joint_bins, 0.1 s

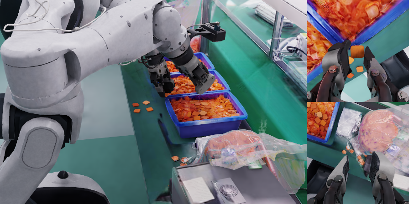R joints -15 3 27 -135 1 22 57, 380 -283 300, 54 21 -82, 36 -93 0, 36. L joints 34 -60 -14 -111 39 37 -75, 339 29 106, 24 -19 -95, -61 -79 1, 19. Camera 107 -1176 787, 14 85 -51, 99 -16 0

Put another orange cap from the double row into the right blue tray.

128 128 128 128 128 128 128 79 124 122 128 139 125 122 129 0
